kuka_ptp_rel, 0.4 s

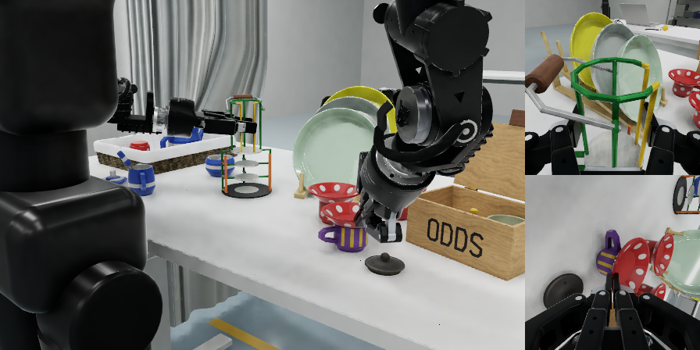R joints 32 -52 -9 64 -37 17 35, 281 -316 62, 47 55 -69, 45 52 73, 4. L joints -38 19 1 -67 -55 -38 -23, 429 32 138, 76 -63 -14, -64 -77 0, 60. Camera -315 -654 304, 73 64 -26, 66 -75 0

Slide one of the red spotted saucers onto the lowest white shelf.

R: PTP_REL {A1 3.16, A2 -5.05, A3 0.40, A4 8.94, A5 0.52, A6 -0.65, A7 -4.82}
R: GRIP(0.0)
L: GRIP(18.7)
